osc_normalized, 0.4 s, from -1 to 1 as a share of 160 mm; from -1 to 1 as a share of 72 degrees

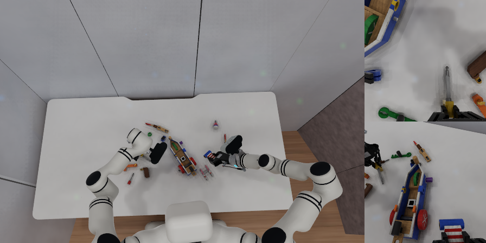R 350 -126 85, 27 53 -81, 66 -71 -24, 26. L 390 216 36, 8 14 -99, -85 53 0, 13. Camera 68 22 1350, 34 -1 -94, -3 -100 0

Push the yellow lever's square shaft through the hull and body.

[0.034, 0.193, 0.089, 0.038, 0.255, -0.544, 0.69, 0.000, 0.000, 0.000, 0.000, 0.000, 0.000, 1.00]
